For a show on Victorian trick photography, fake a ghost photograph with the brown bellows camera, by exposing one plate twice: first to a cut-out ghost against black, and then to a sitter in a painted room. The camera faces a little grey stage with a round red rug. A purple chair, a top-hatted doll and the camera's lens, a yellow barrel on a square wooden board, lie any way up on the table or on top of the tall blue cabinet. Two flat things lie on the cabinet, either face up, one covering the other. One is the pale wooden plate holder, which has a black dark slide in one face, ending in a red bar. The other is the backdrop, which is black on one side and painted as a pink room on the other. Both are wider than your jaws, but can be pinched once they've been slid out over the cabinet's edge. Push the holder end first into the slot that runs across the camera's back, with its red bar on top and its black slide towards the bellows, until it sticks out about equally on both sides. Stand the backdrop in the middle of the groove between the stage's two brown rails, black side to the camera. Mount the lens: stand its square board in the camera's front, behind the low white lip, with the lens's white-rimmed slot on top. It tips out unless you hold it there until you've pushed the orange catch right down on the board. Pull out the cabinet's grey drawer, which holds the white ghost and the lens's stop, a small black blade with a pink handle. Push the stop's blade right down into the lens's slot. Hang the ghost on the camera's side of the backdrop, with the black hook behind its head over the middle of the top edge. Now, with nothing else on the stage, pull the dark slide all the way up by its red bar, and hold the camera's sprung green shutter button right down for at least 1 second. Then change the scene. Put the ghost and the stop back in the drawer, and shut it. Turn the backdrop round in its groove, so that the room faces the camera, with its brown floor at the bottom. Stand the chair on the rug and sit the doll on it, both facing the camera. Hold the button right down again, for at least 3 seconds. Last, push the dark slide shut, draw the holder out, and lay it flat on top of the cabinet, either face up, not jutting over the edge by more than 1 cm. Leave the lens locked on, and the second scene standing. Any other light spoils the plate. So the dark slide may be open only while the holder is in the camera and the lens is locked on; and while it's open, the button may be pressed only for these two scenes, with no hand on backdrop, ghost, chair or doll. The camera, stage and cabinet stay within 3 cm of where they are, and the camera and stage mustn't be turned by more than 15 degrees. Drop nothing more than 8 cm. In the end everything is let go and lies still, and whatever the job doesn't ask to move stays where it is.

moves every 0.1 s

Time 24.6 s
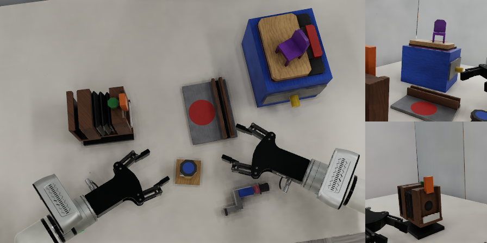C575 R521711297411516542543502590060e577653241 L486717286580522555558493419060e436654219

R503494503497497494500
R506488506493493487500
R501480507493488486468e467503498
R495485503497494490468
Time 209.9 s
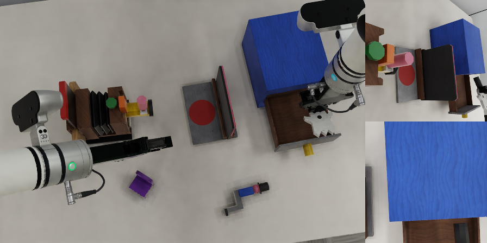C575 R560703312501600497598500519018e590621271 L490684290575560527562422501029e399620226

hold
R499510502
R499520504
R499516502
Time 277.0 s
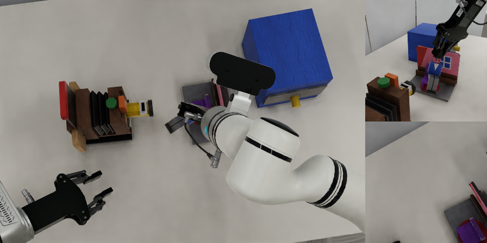C575 R504699310482589542594528480016e565643258 L464699276572550548556499417029e393618204

R499504508496514489490
R498503507496514489490e462473521
R498503506497512490490e466470520
R500500509498509491490
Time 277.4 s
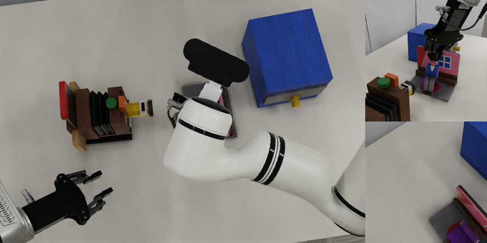C575 R504701313503592538591513460016e550634264 L464699276572550548556499417029e393618204

R501500508498509492490
R499501505498509493490
R498501504498508493490
R498501505498509493490e465467501
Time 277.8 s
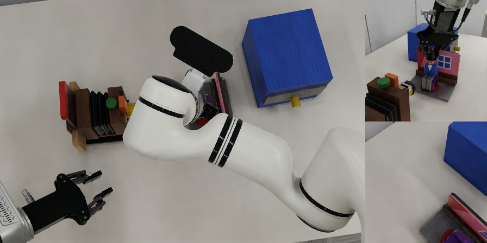C575 R505703314518593533585502447016e539626265 L464699276572550548556499417029e393618204

R498500504499506496490e476473501
R498496505
R501498503
R502499502
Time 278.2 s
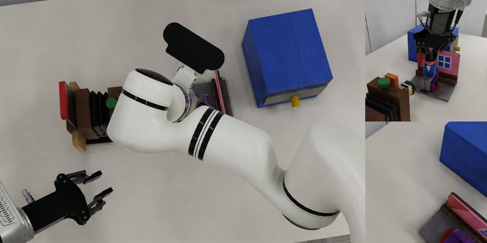C575 R504702315521593532583500445016e534620265 L464699276572550548556499417029e393618204

R501499502
R502499502
hold
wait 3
R501499502501499499490
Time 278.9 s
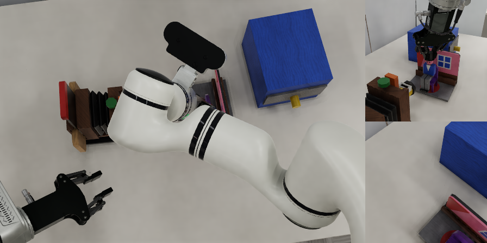C575 R505702316521592532583500445016e534620266 L464699276572550548556499417029e393618204

R501498503502498500490
R503503502
R506508502
R506508501
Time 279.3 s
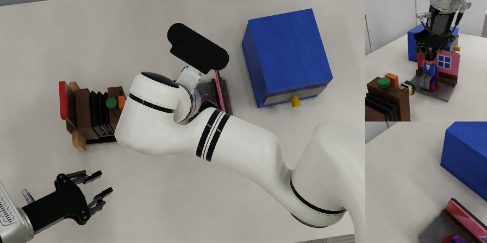C575 R506703317521592534584501446016e536622266 L464699276572550548556499417029e393618204

R502504500
R502504500e503496505
R502505501e504495505
R501504501
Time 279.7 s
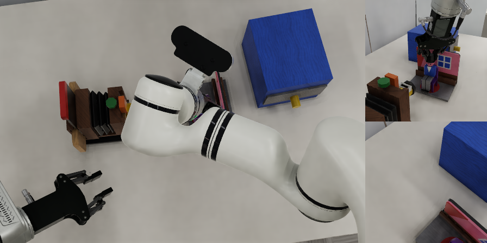C575 R507705317521592534584501446016e538622267 L464699276572550548556499417029e393618204

R502504501
R502505500
R501503500
hold
